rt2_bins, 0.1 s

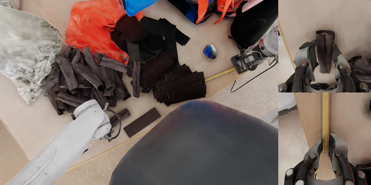R 191 -522 14, 12 41 -90, 96 -28 0, 11. L 346 58 21, 0 1 -100, 100 -9 0, 29. Camera 184 15 989, 18 -15 -97, -64 -77 0

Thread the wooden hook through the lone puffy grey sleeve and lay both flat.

0 127 128 128 128 128 128 255 128 128 128 128 128 128 255
